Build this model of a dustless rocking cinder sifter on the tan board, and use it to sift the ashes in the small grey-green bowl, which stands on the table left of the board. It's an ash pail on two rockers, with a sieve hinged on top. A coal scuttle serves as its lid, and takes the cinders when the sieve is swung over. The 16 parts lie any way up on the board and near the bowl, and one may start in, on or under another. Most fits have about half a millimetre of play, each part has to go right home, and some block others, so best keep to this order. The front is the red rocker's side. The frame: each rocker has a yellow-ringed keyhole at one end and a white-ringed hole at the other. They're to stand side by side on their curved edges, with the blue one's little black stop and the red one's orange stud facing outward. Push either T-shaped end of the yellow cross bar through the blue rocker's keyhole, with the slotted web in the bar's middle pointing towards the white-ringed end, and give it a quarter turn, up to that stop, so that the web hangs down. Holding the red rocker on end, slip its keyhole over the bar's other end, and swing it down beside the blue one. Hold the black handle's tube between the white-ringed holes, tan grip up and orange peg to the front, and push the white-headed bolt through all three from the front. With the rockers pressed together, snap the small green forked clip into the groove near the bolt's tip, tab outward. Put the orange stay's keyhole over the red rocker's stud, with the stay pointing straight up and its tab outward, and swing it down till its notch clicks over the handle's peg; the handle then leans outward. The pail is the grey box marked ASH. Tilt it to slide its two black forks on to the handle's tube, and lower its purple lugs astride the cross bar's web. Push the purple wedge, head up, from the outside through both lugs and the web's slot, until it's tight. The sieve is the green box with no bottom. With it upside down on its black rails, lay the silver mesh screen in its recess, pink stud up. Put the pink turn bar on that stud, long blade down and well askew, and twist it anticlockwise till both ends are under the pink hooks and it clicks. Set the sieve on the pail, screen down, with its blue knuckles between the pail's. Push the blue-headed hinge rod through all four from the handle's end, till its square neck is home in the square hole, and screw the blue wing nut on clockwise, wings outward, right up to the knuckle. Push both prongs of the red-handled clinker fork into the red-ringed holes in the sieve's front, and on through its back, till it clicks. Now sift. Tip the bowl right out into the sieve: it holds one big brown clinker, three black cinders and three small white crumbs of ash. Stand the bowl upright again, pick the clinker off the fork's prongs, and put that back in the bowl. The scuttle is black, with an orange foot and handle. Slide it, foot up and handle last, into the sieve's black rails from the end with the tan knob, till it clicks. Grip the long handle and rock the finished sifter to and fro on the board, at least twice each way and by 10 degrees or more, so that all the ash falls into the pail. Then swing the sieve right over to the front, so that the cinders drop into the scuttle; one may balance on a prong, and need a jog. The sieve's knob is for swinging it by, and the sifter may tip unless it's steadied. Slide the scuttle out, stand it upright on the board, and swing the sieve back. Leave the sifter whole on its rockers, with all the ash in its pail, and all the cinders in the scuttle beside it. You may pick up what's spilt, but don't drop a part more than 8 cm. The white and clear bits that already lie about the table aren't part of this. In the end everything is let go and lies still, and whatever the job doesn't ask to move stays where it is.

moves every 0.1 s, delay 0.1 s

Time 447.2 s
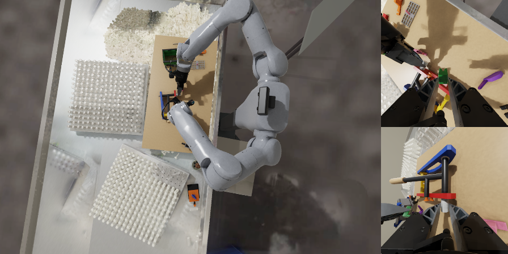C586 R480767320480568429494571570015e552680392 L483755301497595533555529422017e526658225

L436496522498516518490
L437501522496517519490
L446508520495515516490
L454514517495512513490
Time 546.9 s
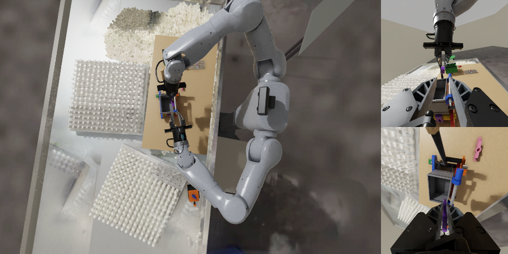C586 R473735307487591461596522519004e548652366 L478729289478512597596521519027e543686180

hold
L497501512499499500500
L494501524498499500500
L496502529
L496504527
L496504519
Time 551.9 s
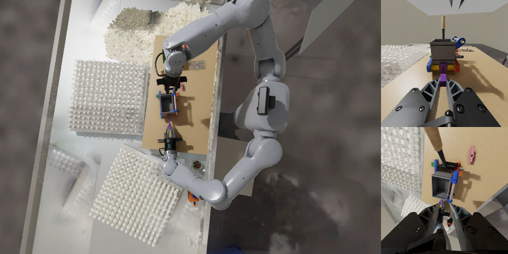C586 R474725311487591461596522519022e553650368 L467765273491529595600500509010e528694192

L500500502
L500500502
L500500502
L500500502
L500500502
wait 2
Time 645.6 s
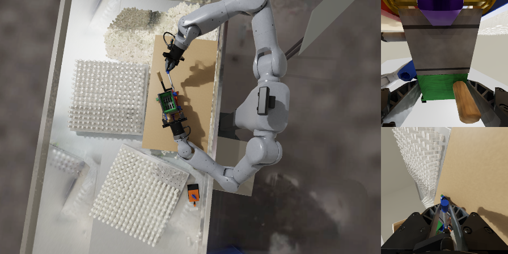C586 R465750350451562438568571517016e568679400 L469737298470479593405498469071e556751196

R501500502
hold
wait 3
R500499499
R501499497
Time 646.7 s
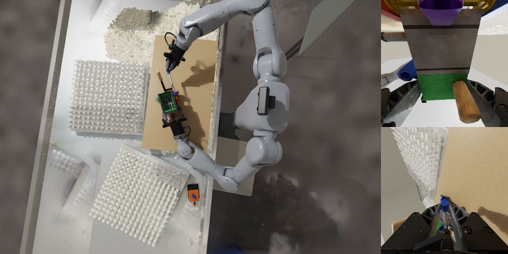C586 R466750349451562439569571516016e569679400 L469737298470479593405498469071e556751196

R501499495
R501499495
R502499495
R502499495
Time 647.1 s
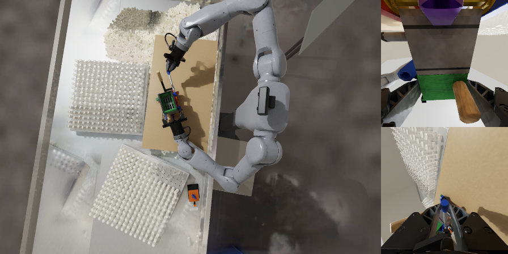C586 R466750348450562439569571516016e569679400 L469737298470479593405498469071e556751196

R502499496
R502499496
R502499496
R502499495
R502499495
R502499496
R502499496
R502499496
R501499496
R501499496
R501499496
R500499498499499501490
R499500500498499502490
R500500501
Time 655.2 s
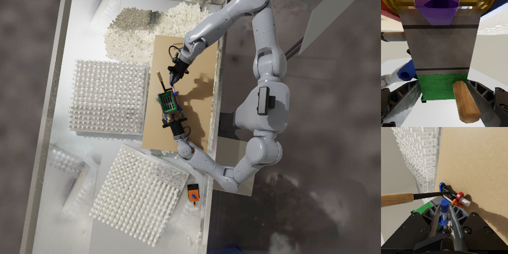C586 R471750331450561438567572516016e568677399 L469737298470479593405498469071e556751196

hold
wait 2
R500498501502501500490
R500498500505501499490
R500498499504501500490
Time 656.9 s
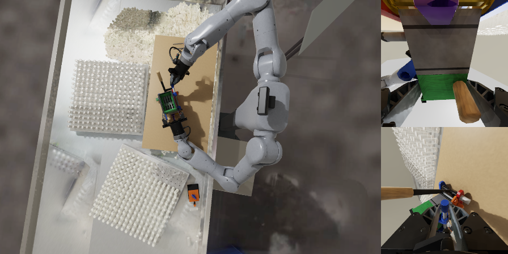C586 R472749329450563441568571518016e568675399 L469737298470479593405498469071e556751196

R502500494
R502500493
R503500492
R503500492
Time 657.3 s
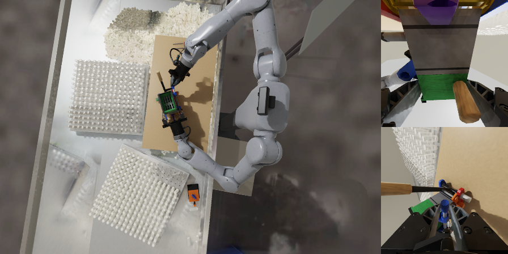C586 R472749327449563441568571518016e568675398 L469737298470479593405498469071e556751196

R502500495
R501501498
hold
hold
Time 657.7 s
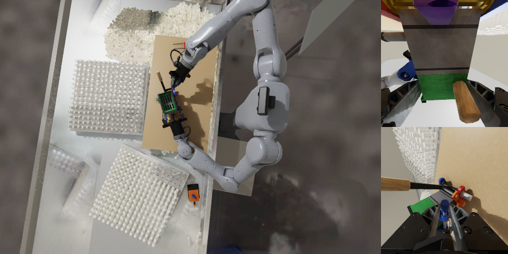C586 R473749325449563441568571518016e567675398 L469737298470479593405498469071e556751196

R501500497
R502500494
R502500493500499499490
R502501493
R502501495
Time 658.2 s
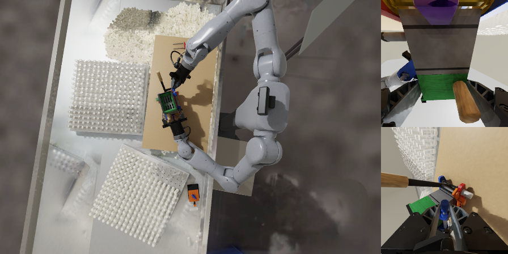C586 R474749323450563441568571518016e567674398 L469737298470479593405498469071e556751196

R501500496
R502500495
R502500495
R502500495
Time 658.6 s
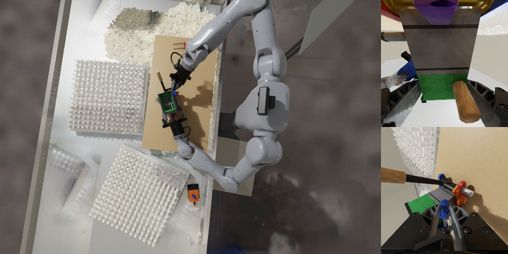C586 R474749321450564441568571519016e566674397 L469737298470479593405498469071e556751196

R501500496
R501500497
hold
hold
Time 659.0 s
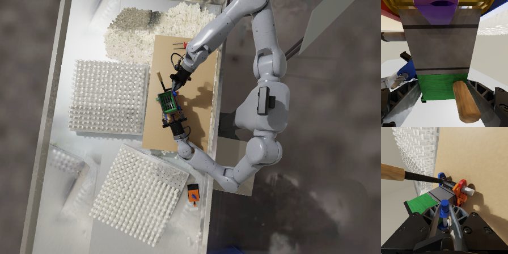C586 R474749320450564441568571519016e566673397 L469737297470479593405498469071e556751196

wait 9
L500500500500500500514
L500500500500500500512
L500500500500500500510
R501502501 L499498499
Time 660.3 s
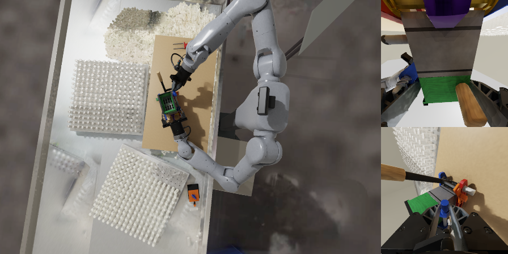C586 R474748320450563441568571519016e565673397 L470738298470479593405499469081e556751195

L499498499
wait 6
L503502490
L506504481
L509505467
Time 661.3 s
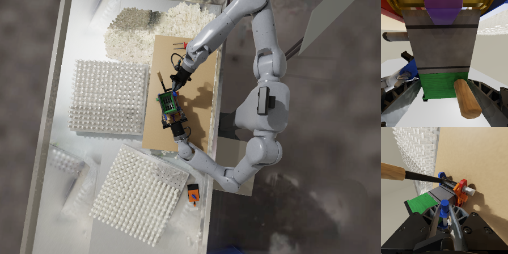C586 R474749320450563441568571519016e565673397 L470737296470478593405499469081e556751195

L511503458
L505485453
L500469454
L497463460
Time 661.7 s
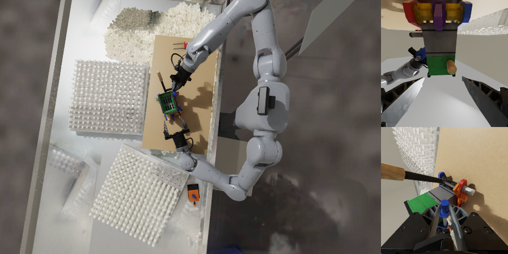C586 R474749320450563441568571519016e565673397 L473734279470478593405500469081e563743185

L497468466
L498477475
L498484482
L499494491
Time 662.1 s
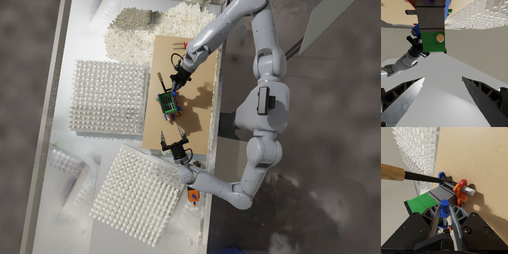C586 R474749320450563441568571519016e565673397 L472721266470478593405499469081e565735179

L499499496
hold
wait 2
L499500500e500500500
L498499502501500499500e499499500
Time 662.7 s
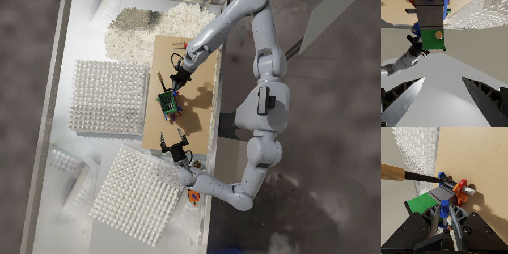C586 R474749320450563441568571519016e565673397 L471720265470479593405499469081e565733178

L496497503502499498500e496499500
L493495505502499497500e494498501
L491493508502499497500e491498501
L489492509503499496500e489497502
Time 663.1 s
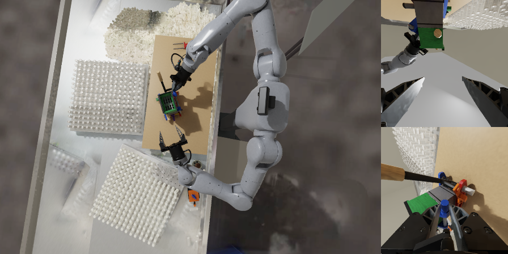C586 R474749320450563441568571519016e565673397 L469719266468478592405503467081e563733178

L487492510503499494500e488496502
L484493511503498493500e486495502
L483493513503498493500e485493502
L482495514502498492500e484492502
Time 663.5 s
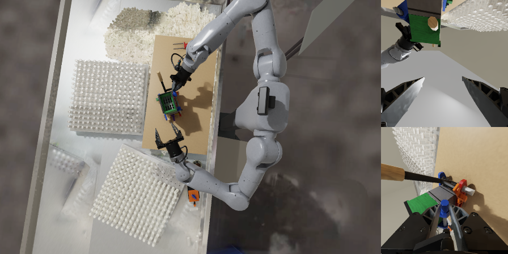C586 R474749320450563441568571519016e565673397 L463717270463476590407514466081e559731179

L481496514501497491500e483490502
L480497514501497490500e483488502
L480500515500497489500e482486502
L479503514499497488500e482485502
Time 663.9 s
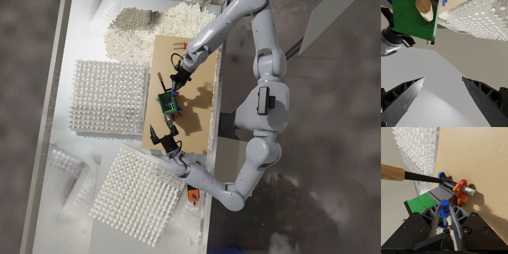C586 R474749320450563441568571519016e565673397 L455716276456480588412528462081e552727179

L480505513497496487500e483483502
L479509510495495487500e484481502
L481511508494495487500e484479502
L480515504493494486500e485477502
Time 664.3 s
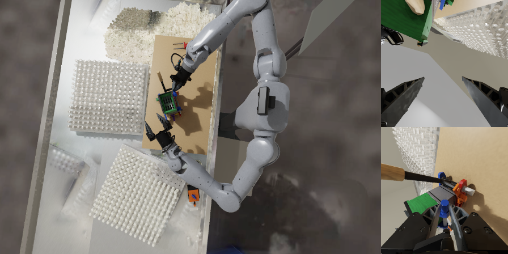C586 R474749320450563441568571519016e565673397 L447720280447494585422544455081e546721180

L480518498492493486500e487475501
L481521492490492486500e489473501
L482522485489490486500e492472500
L484522478488489487500e494471500
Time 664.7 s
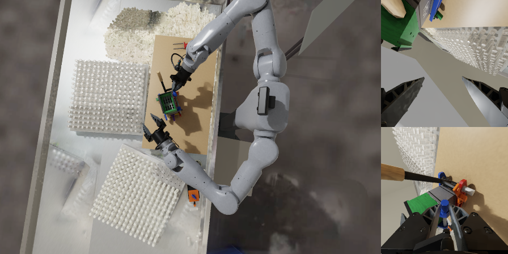C586 R474749320450563441568571519016e565673397 L440728279441513579436553444081e541712181

L486523471487489486500e496470500
L488523463486488486500e499470499
L490520455486486487500e502470499
L494518448486485486500e505470498
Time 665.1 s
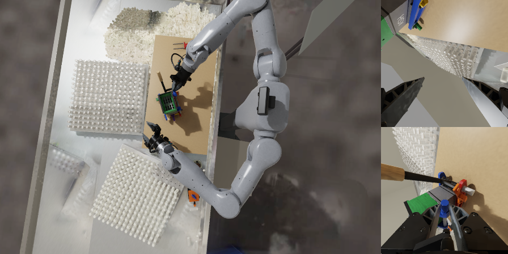C586 R474749320450563441568571519016e565673397 L434741266434543561463552423081e540699181

L498515441487485486500e507471498
L501511435487484487500e510472497
L506509431487483487500e513473497
L512505430488483487500e515474497
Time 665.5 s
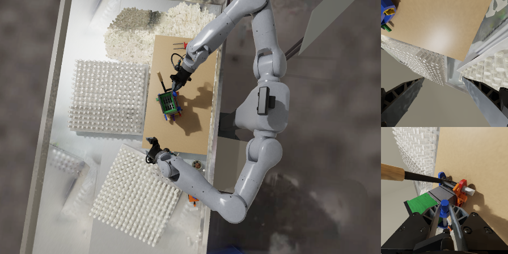C586 R474749320450563441568571519016e565673397 L435749241435567536492541409081e543688180

L517502428490483487500e517476496
L522500429491483488500e519478496
L527498430492483488500e521481496
L532496434493484488500e521483496
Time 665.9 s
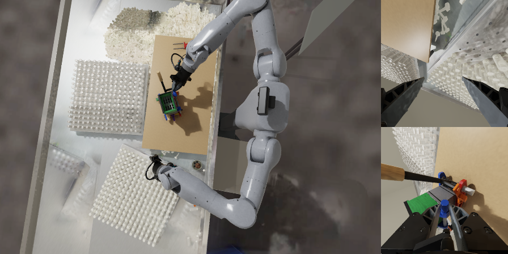C586 R474749320450563441568571519016e565673397 L443752213445583511522527406081e550679178

L535494438495484488500e522486496
L538494442496484488500e522488496
L539495447497485489500e522490496
L541495453499487489500e523492496
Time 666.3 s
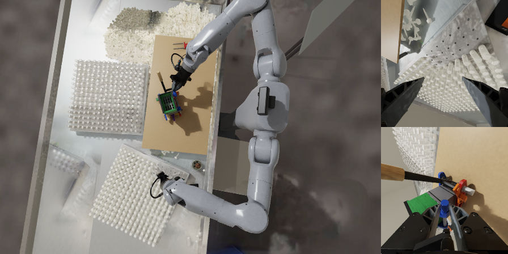C586 R474749320450563441568571519016e565673397 L459751189461592494546514412081e558674177

L542496459500488490500e523494496
L541496464501488491500e522496496
L541497470502489491500e521498496
L539498475503491491500e519500496
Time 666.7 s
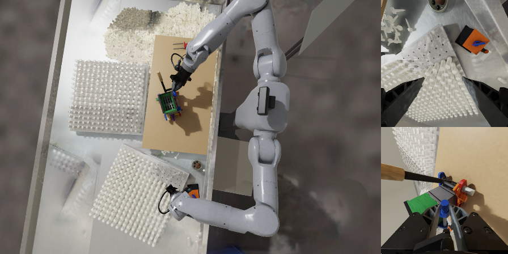C586 R474749320450563441568571519016e565673397 L476751174478597490562506422081e567672175

L536499479503492492500e517501497
L533500483503493493500e516501497
L530500486504494494500e515502497
L527500489504495494500e513503497
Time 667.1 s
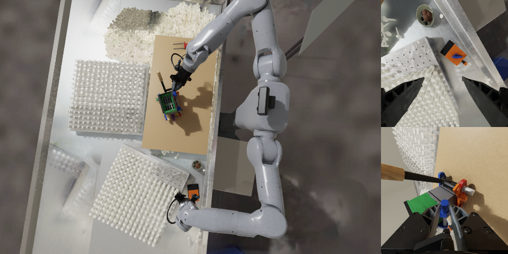C586 R474749320450563441568571519016e565673397 L491751166491599493570502429081e573672174

L524501491503495495500e512503498
L520501494503496496500e510503498
L517501496503497497500e509503498
L513501497502498498500e507502499
